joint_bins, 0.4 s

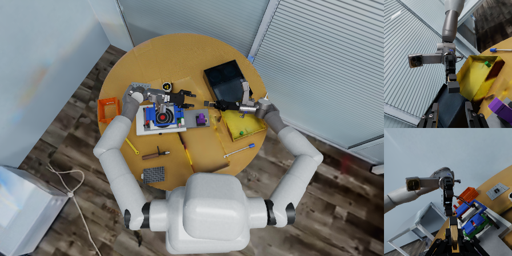R joints 65 43 -91 -64 102 10 64, 497 -55 198, 9 99 6, 74 -2 -67, 10. L joints -76 31 99 -47 -61 -63 -61, 510 38 217, -11 -98 -16, -67 19 -71, 43. Camera 38 52 1227, 31 -1 -95, -2 -100 0

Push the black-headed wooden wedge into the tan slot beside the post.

121 122 132 131 137 123 129 0 135 129 110 128 137 133 122 161
